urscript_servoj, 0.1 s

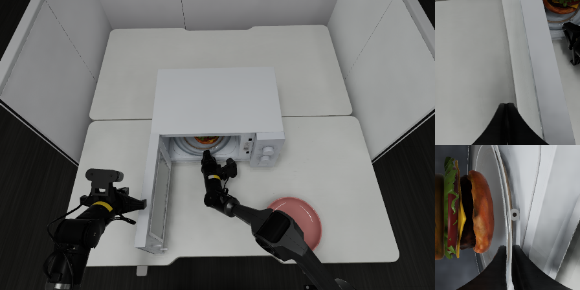R joints 49 145 -97 66 -41 43, 507 64 61, 93 16 -33, -33 -7 -94, 4. L joints -3 56 -56 -2 49 4, 290 281 290, 61 -7 -79, -10 -99 1, 0. Camera 58 17 995, 46 1 -89, -2 -100 -2
servoj([0.8556, 2.5256, -1.6928, 1.1572, -0.7087, 0.7480]) # right
rq_move(244) # right
servoj([-0.0517, 0.9808, -0.9773, -0.0421, 0.8604, 0.0703]) # left
rq_move(255) # left

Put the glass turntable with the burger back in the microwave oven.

servoj([0.8528, 2.5612, -1.6878, 1.1789, -0.6720, 0.7453]) # right
rq_move(255) # right
